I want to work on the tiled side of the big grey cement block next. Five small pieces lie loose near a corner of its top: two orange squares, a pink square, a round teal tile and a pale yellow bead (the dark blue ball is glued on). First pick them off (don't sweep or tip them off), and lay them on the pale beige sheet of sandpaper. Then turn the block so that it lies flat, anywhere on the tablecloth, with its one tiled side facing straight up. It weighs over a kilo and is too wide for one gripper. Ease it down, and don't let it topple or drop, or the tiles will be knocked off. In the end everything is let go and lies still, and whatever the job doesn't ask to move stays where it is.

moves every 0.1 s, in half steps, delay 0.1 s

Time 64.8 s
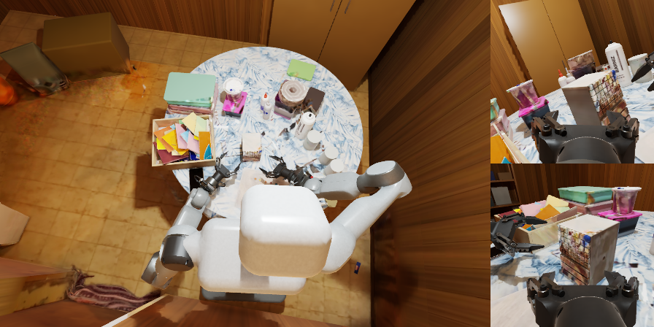C570 R531810365428540557562498579090e629702308 L495807374558511581573538443090e421775231

R500508518512496510500 L524518507505510504500
R492498520516494512500 L527518508506512506500
R490502519514492509500 L527518508506510506500
R488504511508492507500e506544481 L519512506505506504500
R490502510507494505500e512546471 L518510504502506504500
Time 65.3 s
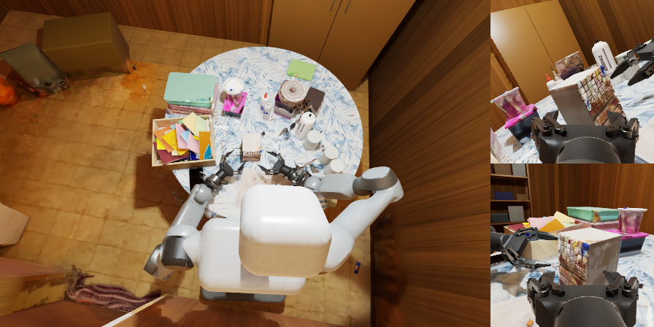C570 R528810370421525556556494583090e629713306 L502811376564510576565545439090e422777238

R500502513508498507500 L514508506502506504500
R499502512507498505500 L514508504504506503500
R496504509505496504500e503532485 L513508502
R492500506505496504500e506536477 L512508501501504502500
R501502511505500504500 L513506502
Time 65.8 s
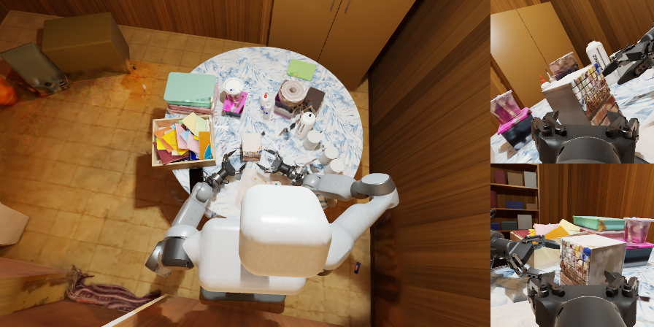C570 R526809372417518553553492585090e630720303 L504813377567510574562547437090e422778241

R500504509505498504500 L511506503502504504500
R498504505e504532478 L510504502
R497504504e504522482 L504502500
R503504501
R504504500
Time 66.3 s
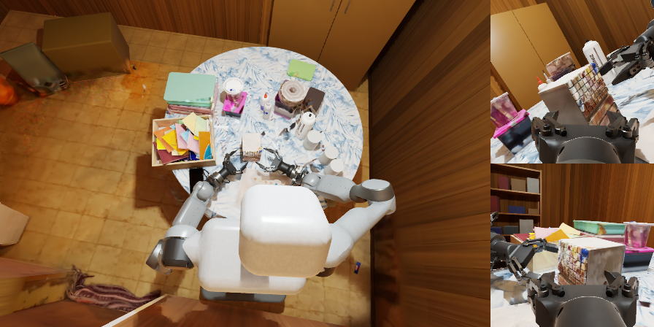C570 R526809373416514553552491585090e631727299 L506814378568511572560549436090e423778243

R503502501
hold
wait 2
R496504500 L507502501
R488506499 L512506501
R484506500e499524485 L516504500
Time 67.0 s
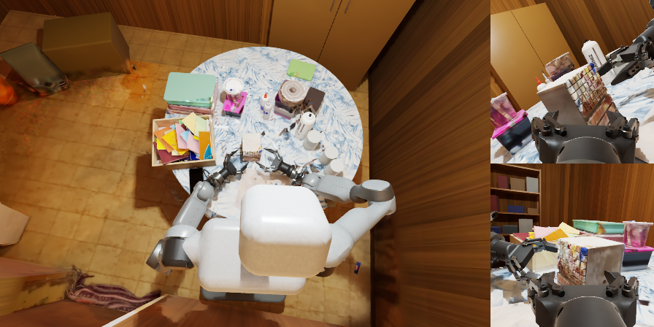C570 R526809374416514553552490585090e631727298 L507815377568511572559549436090e423779243

R478502498e502528478 L514502501
R486498499 L513498502
R490500498 L509500504
R489498497 L507500501
R488496495e504520478 L508500498
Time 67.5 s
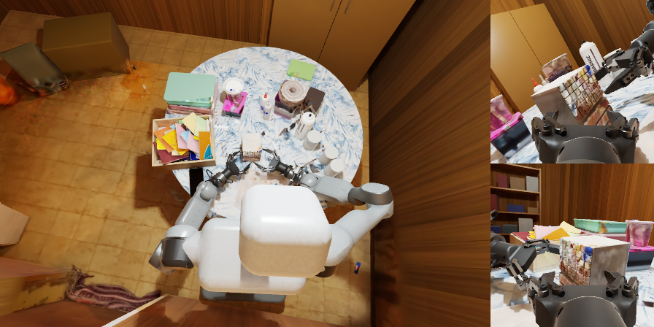C570 R523810374417515553552490585090e631731296 L511815377569511572559549436090e425779243

R485496492e504526473 L508500498
R486494491 L512498496
R485496490 L512498493
R484496488 L514498492
R483494489e500516484 L514498492
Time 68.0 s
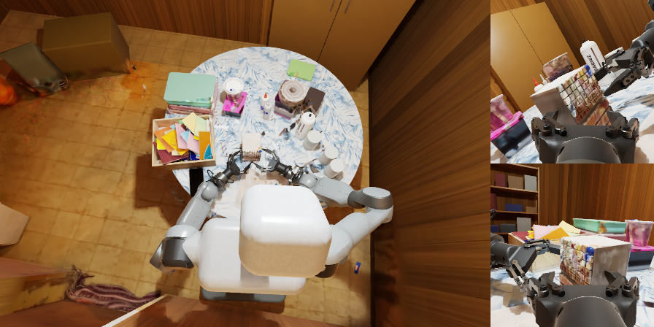C570 R522811374417515554553490584091e632734292 L511815378568511573560549437090e426780243

R482494487e500520479 L516498492
R482494487 L516498492
R481494485 L518498491
R481494485 L515498490
R481494485e499510494 L515498490
